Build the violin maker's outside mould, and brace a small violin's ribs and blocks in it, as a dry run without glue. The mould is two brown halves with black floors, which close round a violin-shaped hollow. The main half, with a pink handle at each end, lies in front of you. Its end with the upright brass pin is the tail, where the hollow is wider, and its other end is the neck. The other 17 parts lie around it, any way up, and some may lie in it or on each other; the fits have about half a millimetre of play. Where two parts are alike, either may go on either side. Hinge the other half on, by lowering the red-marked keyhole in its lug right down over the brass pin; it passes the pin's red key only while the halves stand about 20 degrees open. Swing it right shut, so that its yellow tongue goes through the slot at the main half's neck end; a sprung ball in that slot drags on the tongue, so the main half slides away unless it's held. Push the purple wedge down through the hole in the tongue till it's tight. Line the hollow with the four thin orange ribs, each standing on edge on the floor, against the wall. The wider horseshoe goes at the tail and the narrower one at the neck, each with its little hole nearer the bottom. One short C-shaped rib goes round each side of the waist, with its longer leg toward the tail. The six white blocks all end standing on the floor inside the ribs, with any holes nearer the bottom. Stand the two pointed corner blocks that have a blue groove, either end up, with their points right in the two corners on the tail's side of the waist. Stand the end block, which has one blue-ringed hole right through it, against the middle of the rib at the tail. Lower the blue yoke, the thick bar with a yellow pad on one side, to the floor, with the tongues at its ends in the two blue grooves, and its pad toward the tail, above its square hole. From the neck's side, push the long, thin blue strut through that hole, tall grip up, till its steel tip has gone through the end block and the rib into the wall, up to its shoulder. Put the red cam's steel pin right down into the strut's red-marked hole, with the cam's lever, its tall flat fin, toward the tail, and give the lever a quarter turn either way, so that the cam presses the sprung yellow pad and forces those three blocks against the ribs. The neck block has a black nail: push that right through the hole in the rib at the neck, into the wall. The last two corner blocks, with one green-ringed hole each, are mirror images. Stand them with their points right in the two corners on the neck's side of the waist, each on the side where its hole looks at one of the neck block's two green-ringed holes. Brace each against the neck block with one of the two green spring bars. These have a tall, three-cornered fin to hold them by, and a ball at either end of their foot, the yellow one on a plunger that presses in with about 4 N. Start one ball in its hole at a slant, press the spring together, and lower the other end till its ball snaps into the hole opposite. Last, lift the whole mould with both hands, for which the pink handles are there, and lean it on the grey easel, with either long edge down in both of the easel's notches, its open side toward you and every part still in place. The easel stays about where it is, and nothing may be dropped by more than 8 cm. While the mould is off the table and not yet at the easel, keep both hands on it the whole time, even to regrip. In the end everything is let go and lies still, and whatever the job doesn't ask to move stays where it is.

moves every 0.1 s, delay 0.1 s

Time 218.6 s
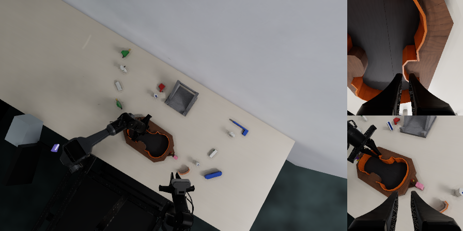C585 R500768203483574565596528492018 L461812255531593481556498583011

L499497500
L499497499
L499497499
L499498499
L499498499
L499498499
L499498499
L499498499
L499498499
L499498500
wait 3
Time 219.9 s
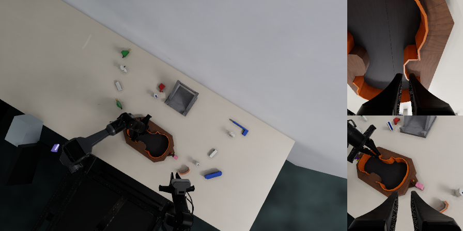C585 R500768203483574565596528492018 L460811254531593480556499583011

hold
R504497494497504500500 L497492501502504498500
R507495489494507499500 L493485502504508496500
R510502487489512502500 L489477504508514493500
R510508487487515504500 L485474503510518492500
R509516489486517506500 L483474502512521492500
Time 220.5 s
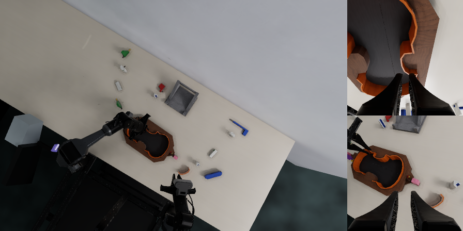C585 R503768200488579561594528482018 L459805256535592483562490578011

R509520491485518507500 L482475501512521493500
R510524493485519506500 L482477500513521493500
R510527494485519506500 L482478499513521493500
R510529494485520505500 L481480498513521493500
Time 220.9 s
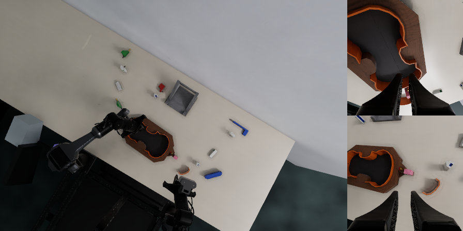C585 R506774197493586551586531459018 L454795258541591488576474560011

R509531494484520504500 L481480498514520493500
R509532494485521503500 L482481497514520494500
R509532495486521501500 L483481496514520494500
R509532495487521500500 L483482495514520494500
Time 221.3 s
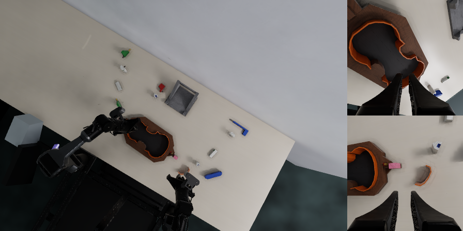C585 R508784195498593536572526436018 L448787258546589494584460537011

R509533495487522499500 L483483495515520494500
R508534495487522498500 L483484494515519494500
R508536495488522496500 L484485494516519495500
R507537494489522494500 L484486494516519495500
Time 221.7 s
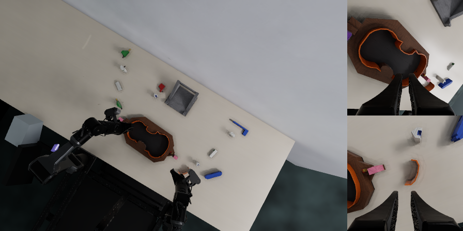C585 R510795194505598521555515418018 L442780257550587498586450511011

R507539493489522493500 L484486493516519496500
R506537493491519493500 L484488493517519496500
R505535493493516493500 L484489492517518496500
R504522495496510495500 L484490492517518497500
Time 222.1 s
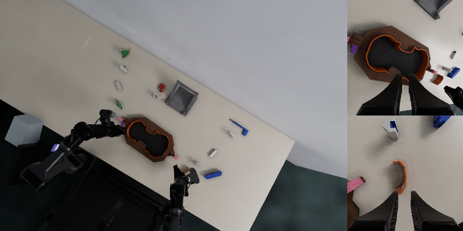C585 R512807191514599507534502406018 L436774256555584504583447484011

R503511498498505496500 L485490492517518497500
R502503499 L486491492518518497500
R502501499 L486492491518518498500
R501501498 L486494490518517498500
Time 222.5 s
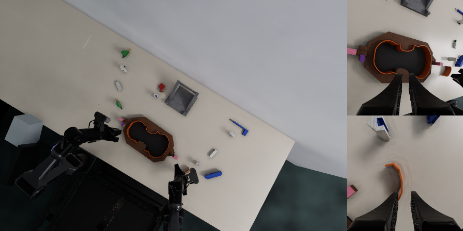C585 R512811191517598504528499404018 L431769254559580510576450458011

R501501498 L487494491518516499500
R501501498 L491498493512511499500
R501500498 L493499494511510499500
R501500498 L493500495511510499500
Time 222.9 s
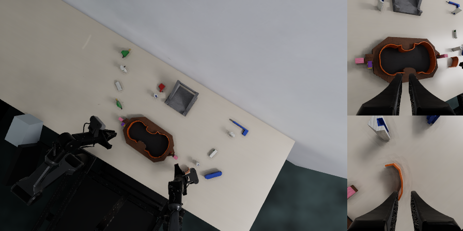C585 R512811191517598504527499404018 L427766252561578515567459438011

R501501498 L494499495511510499500
R501501498 L496500496508507499500
R501500498 L497501496507506500500
R501500498 L496503496508507500500
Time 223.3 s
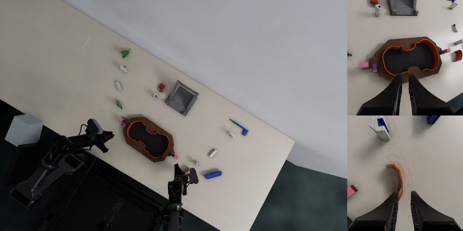C585 R512811191518598504528499404018 L424765250563576517560466428011

R501500498 L495503496510508500500
R501500498 L495503496510507500500
R501500498 L498502498506504499500
L501501501503502498500
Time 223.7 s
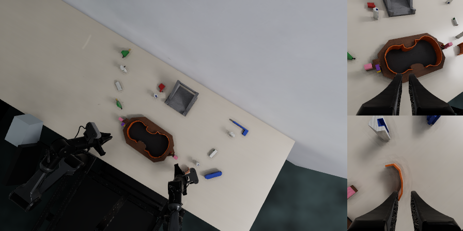C585 R512811191518598504528499404018 L422766248563575519555474420011

L502501503
L503501502
L503502501
L503502501
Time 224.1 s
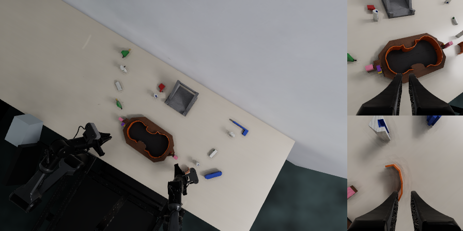C585 R512811191518598504528499404018 L421766248564574520553475419011

L503502502
L503502502
L503502502
L503502502
L503502502
L503502502
L503502502
L503501502
L502500502
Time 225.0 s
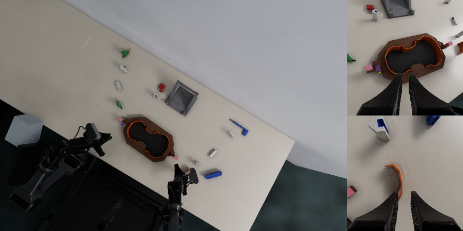C585 R512811191519598504528498404018 L422766248565574520553475419011

hold
hold
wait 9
R502506500
R503511499
